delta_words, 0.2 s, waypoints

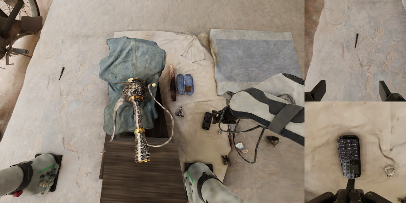R 354 605 0, -16 92 -36, 92 1 -39, 0. L -718 294 89, 3 88 47, 100 -1 -4, 88. Camera 685, -2 98 20, 100 2 0

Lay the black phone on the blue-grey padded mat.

R left 2 up 1 away 2 tipaway 0 open 40 L right 0
